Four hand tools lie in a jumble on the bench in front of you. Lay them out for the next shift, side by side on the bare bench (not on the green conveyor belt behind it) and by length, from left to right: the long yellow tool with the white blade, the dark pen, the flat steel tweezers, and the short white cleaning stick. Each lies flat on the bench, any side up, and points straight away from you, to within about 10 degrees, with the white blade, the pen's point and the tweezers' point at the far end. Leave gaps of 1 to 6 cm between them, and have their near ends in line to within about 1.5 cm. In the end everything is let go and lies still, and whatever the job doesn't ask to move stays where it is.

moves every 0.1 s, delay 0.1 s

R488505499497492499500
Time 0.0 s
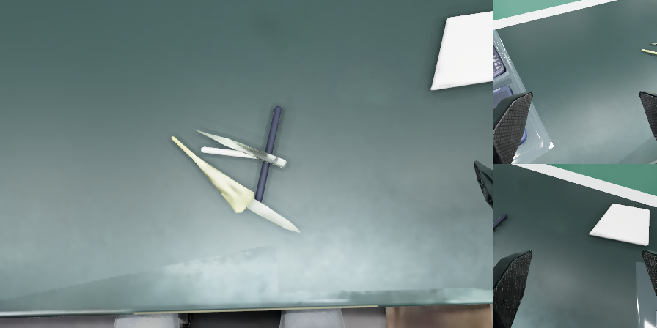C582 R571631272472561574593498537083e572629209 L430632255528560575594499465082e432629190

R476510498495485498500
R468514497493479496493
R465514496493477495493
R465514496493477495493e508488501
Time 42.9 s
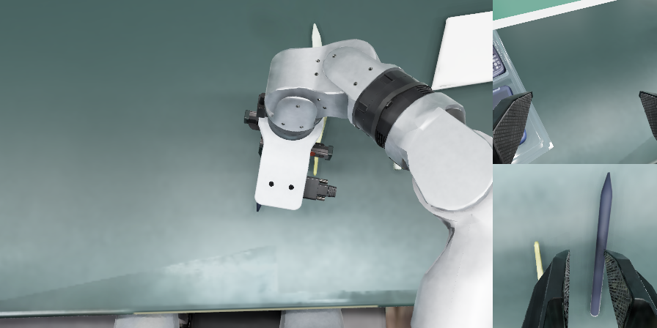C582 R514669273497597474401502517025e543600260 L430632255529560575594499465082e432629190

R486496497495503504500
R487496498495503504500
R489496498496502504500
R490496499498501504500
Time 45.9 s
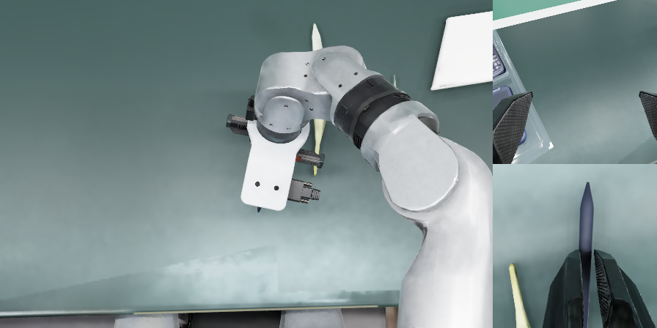C582 R511673271493595468402500520009e540606260 L430632255529560575594499465082e432629190

R496482499
R495491499
R495496500
R496497501
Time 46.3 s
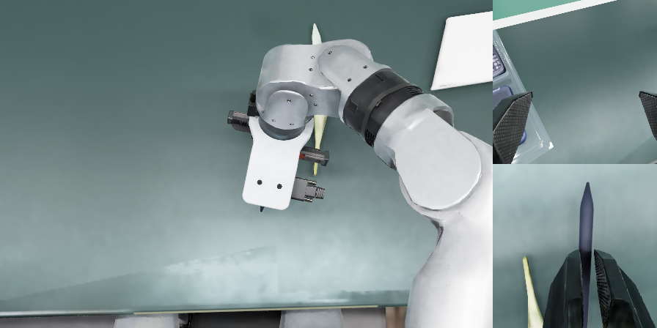C582 R511668271494594468402501520009e542602260 L430632255529560575594499465082e432629190

R496497501
R496497501
R496497501
R498498501
hold
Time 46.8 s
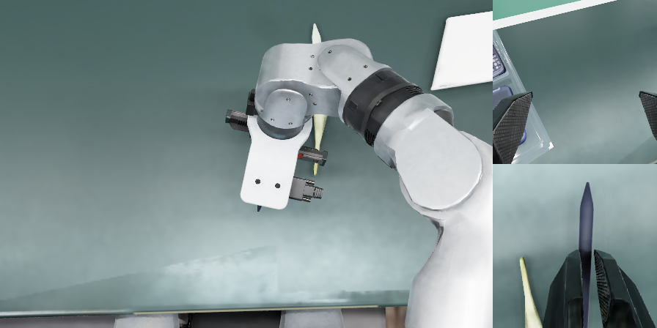C582 R510668271493594468402499521009e542602260 L430632255529560575594499465082e432629190

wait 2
R503499502499508500492
R506500505499516500492
R509500506498521500492
R509502505498521500492
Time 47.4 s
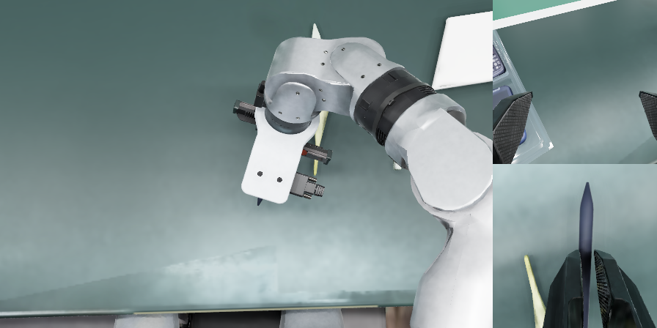C582 R512667273488594469405499532009e544601260 L430632255529560575594499465082e432629190

R509502504498522500492
R509502504498522500492
R509503504498522501492
R509503505498522501492
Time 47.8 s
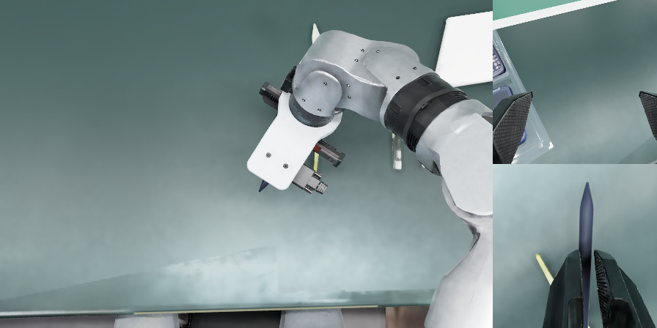C582 R515666275480594472417499556009e549600258 L430632255529560575594499465082e432629190

R509503505498522501492
R509502505498522501492
R509503504498522501492e515504492
R509503505498522501492e515504492
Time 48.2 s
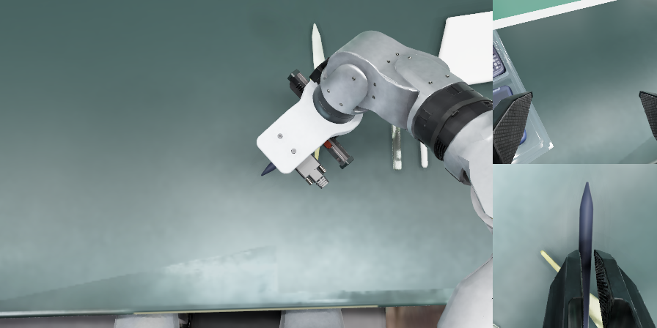C582 R519667278471593477436499577009e554599256 L430632255529560575594499465082e432629190

R507501507499522501492
R506499508499522501492
R508500506499522501492
R508501506499522502492
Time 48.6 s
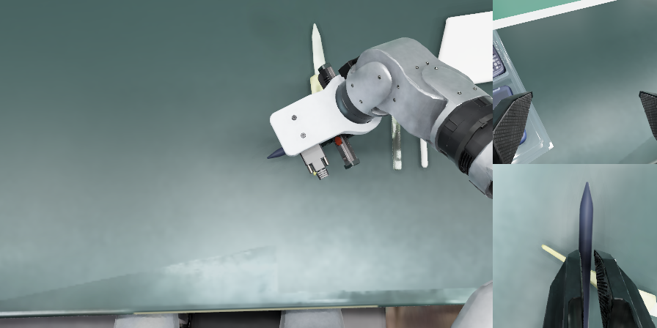C582 R523667281465593485459500591009e559599253 L430632255529560575594499465082e432629190

R509502506499522502492
R508502506499522502492
R508501506499522501492
R508501506499522501492
